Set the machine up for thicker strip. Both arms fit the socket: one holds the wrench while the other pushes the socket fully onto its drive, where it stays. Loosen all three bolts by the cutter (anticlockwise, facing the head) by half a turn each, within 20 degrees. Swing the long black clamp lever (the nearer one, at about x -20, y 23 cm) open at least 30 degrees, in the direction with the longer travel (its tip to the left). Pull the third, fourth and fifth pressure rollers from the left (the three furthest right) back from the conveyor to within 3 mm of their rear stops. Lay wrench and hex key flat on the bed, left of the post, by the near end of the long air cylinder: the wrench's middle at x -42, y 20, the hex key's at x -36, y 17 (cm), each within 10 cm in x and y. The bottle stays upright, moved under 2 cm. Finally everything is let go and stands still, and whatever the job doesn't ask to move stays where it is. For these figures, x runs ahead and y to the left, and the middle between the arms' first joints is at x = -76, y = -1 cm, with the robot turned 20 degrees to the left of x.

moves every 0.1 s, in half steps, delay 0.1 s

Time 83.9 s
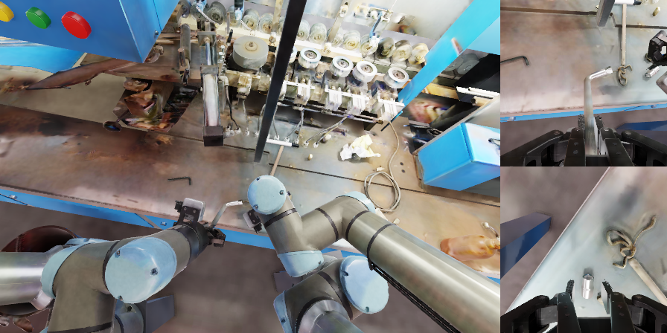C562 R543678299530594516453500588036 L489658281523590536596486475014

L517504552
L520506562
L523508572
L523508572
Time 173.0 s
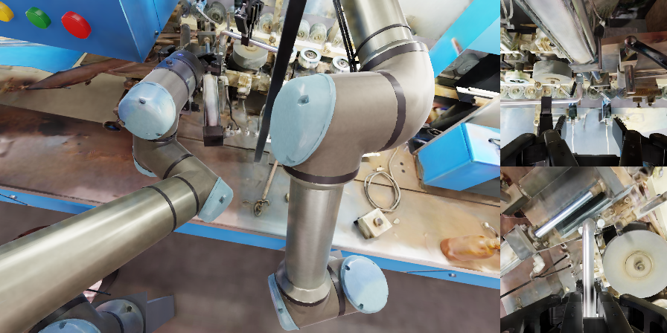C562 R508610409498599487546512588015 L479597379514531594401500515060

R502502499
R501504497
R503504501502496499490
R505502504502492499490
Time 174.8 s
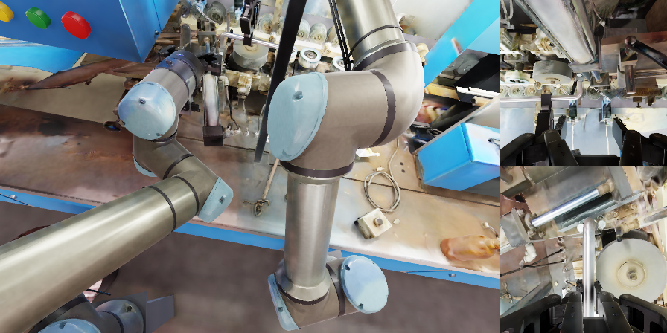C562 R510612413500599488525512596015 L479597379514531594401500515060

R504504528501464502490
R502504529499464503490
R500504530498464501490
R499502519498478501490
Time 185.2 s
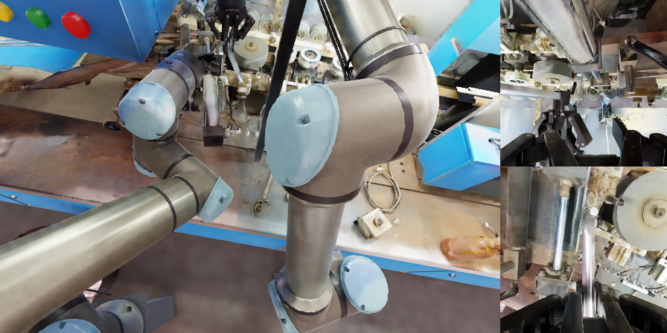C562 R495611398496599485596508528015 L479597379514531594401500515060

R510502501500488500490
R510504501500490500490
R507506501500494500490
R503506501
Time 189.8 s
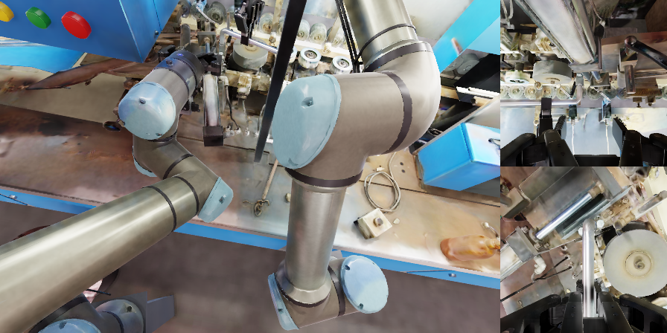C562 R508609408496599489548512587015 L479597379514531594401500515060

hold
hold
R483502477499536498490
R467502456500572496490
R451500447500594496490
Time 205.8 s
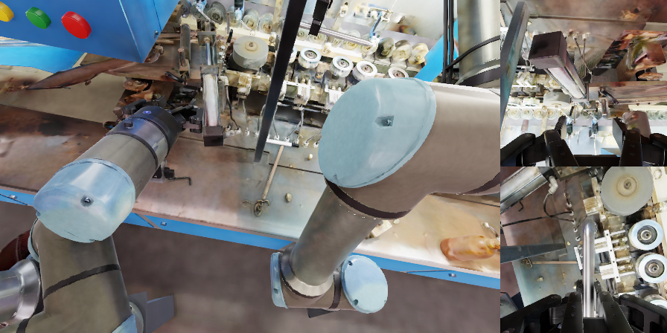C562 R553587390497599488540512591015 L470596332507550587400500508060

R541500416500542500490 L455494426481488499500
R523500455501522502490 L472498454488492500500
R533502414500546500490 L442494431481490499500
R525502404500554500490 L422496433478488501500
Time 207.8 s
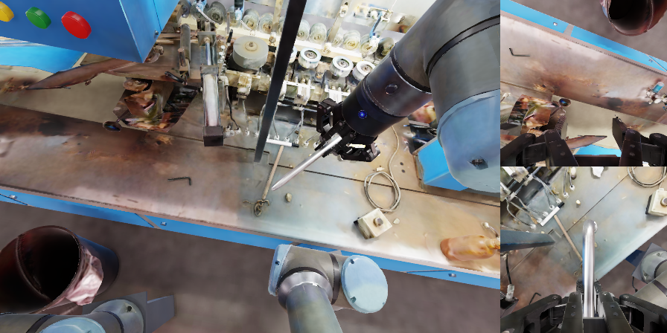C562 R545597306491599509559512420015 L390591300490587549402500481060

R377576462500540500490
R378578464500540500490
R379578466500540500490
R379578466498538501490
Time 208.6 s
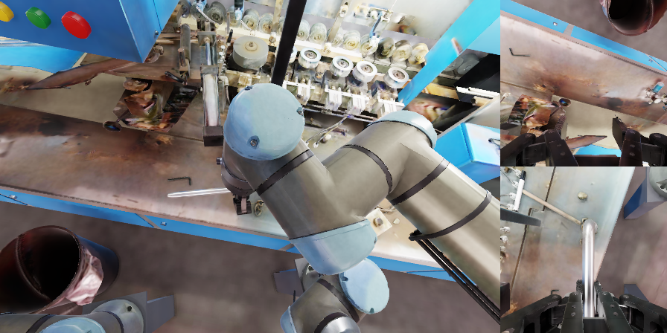C562 R502625295496599516514516402015 L390591300490587549402500481060

R418610558548516501490
R421608564551514502490
R424610566553512501490
R424610566553514501490
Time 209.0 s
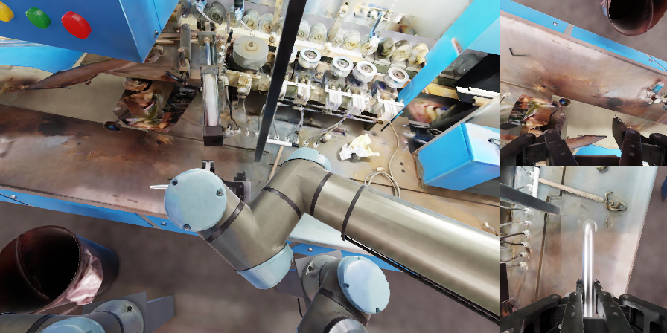C562 R486644305498590544503545410015 L390591300490587549402500481060

R424610564553514501490
R424608566555514500490
R451570540533508498490
R478530519515504499490
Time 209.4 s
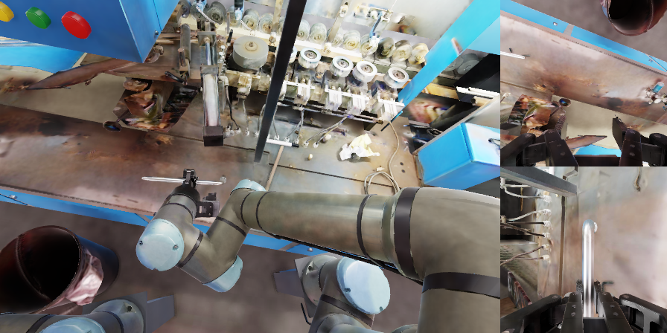C562 R473663317502570571496571430015 L390591300490587549402500481060

hold
hold
hold
hold
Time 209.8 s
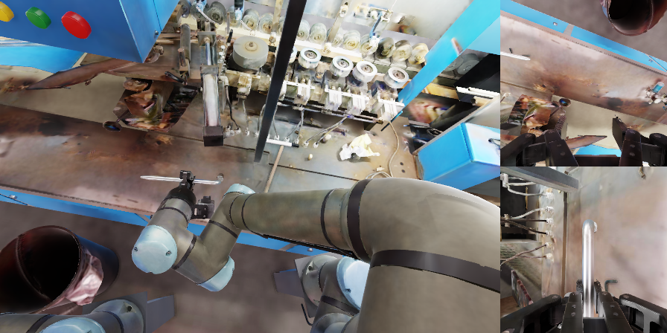C562 R471665318503568573495573432015 L390591300490587549402500481060

R500520500
R500540500
R502550499
R502544499
R502534499
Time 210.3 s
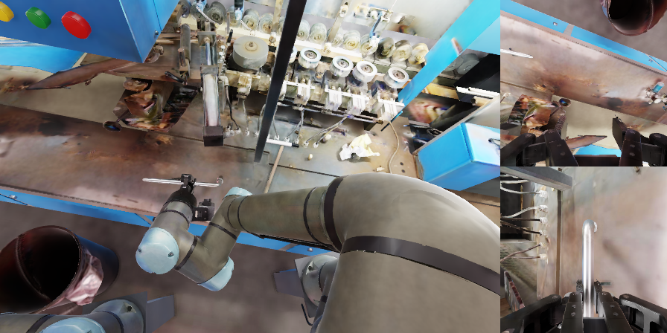C562 R471671318503568573495573432015 L390591300490587549402500481060

R500530500
R501522497
R500518496
R501514490491500500490
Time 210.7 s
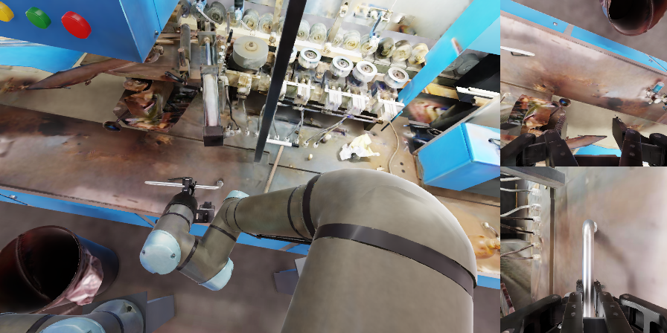C562 R471676318503568573495573432015 L390591300490587549402500481060

R500516487485500501490
R500520484479500503490
R500520487480500502490
R500522488478500501490
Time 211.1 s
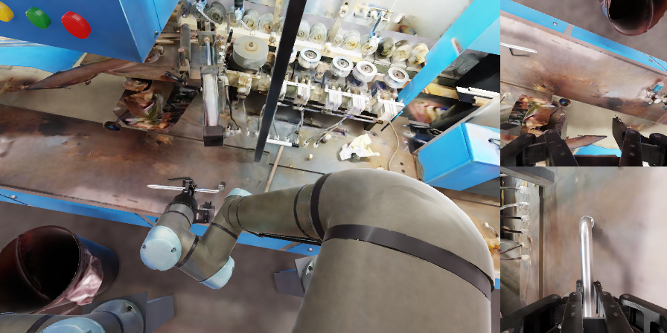C562 R471679316502574567495567426015 L390591300490587549402500481060

R500522488478500501490
R500522488479500503490
R499522489480500502490
R500522491480500502490
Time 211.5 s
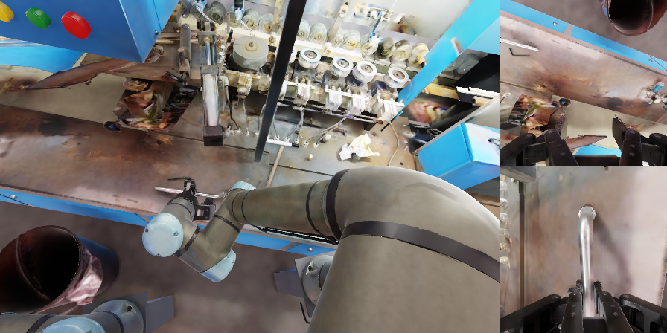C562 R471683314502582557494557418015 L390591300490587549402500481060

R501528490478500501490
R504528491478500501490
R502528492478500501490
R501526493479500500490
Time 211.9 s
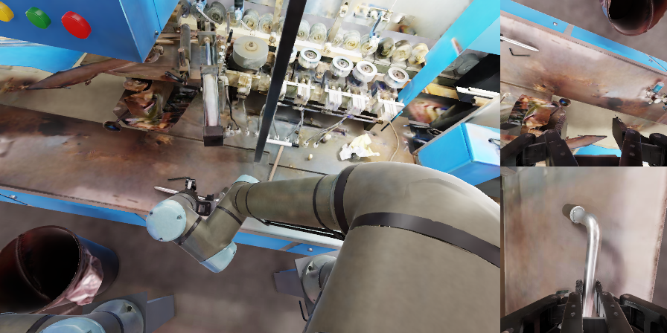C562 R471687312501589546494546411016 L390591300490587549402500481060

R501530493478498501490
R502522495486498499490
R503512496493500499490
hold
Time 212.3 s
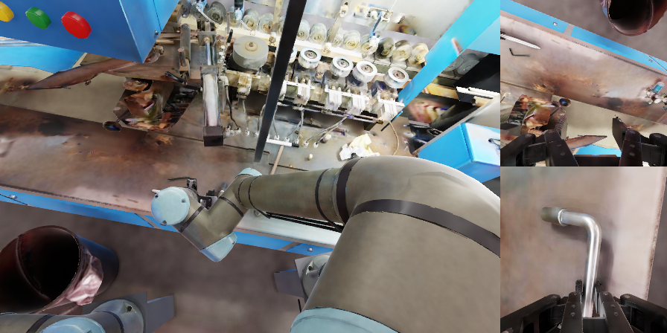C562 R471691312500593536494536407016 L390591300490587549402500481060

hold
hold
hold
R500500500500500500518
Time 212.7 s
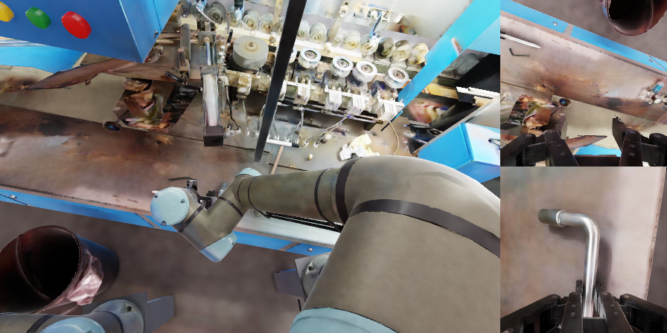C562 R471691311500593536494536407016 L390591300490587549402500481060

R500500500500500500518
R500500500500500500518
R500500500500500500513
hold
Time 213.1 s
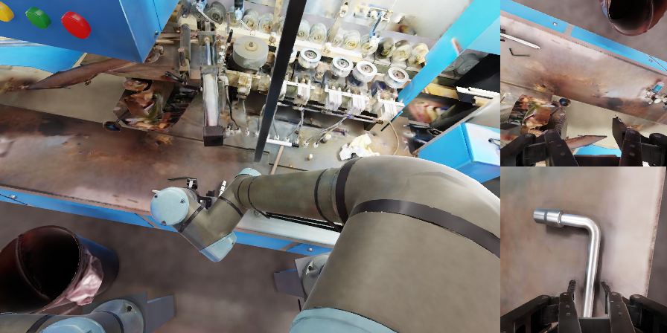C562 R471691311500593536494536407033 L390591300490587549402500481060

hold
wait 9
R500476491
R500450479
R503426471
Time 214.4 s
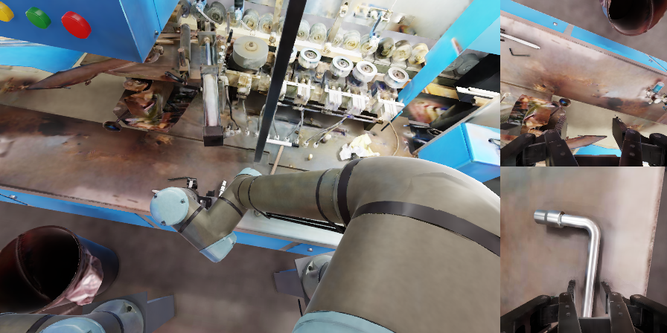C562 R471689310501593536494536407034 L390591300490587549402500481060

R507424471499502503500
R530420472497510511500
R550418470494518519500
R572418470491524525500
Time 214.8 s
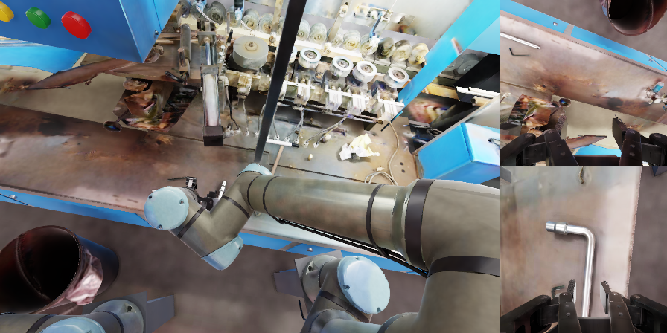C562 R474675305498594535489535407034 L390591300490587549402500481060

R578420471489526526500
R583420473488528527500
R583420473489528526500
R582420471490528528500
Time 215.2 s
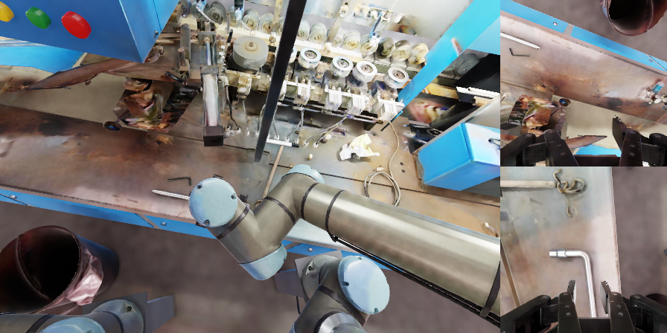C562 R488660300488595530469525408034 L390591300490587549402500481060

R582422471490528528500
R582420471490528528500
R582420471490528528500
R582420471490528528500
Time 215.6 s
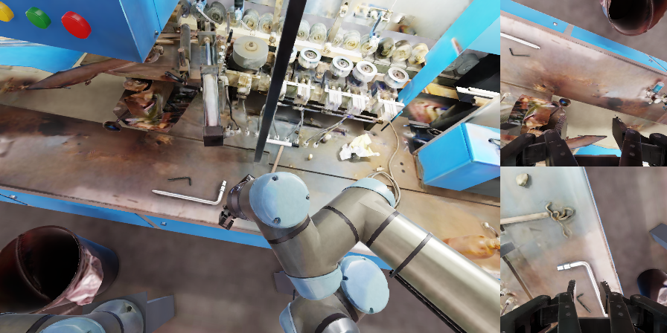C562 R503645295476593527450513414034 L390591300490587549402500481060

R582422471488528529500
R552450483493516517500
R521476493498506508500
hold
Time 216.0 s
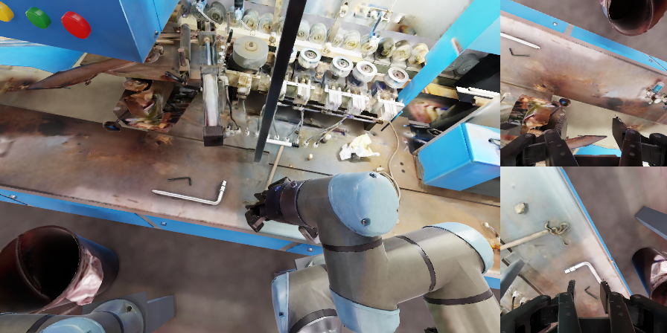C562 R515633291467591527437500422034 L390591300490587549402500481060

hold
hold
hold
hold
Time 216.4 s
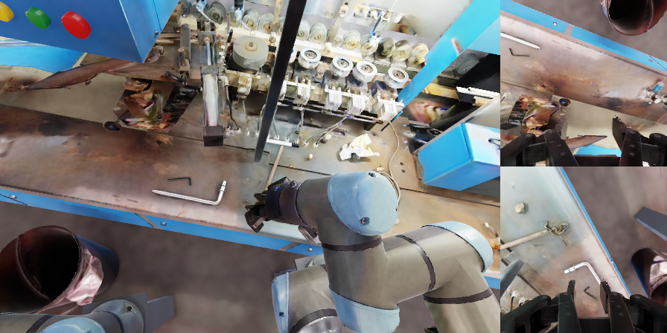C562 R515634291467591526438500422034 L390591300490587549402500481060

hold
hold
hold
hold
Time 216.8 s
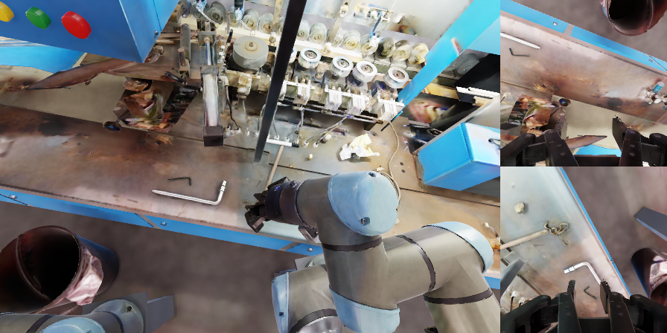C562 R515633291467591526438500422034 L390591300490587549402500481060

hold
hold
hold
hold
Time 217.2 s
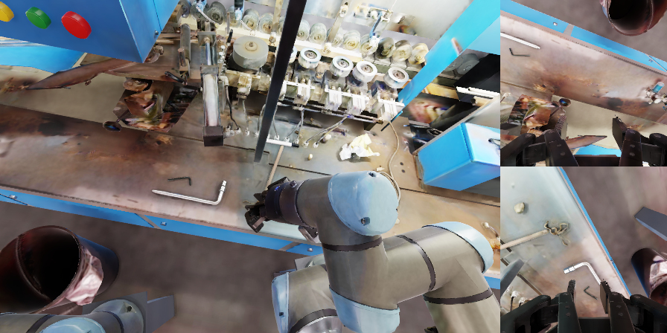C562 R515633291467591526438500422034 L390591300490587549402500481060

hold
hold
hold
hold
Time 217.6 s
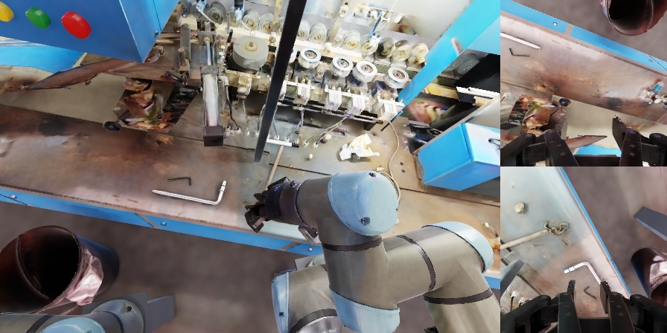C562 R515633291467591526438500422034 L390591300490587549402500481060

done
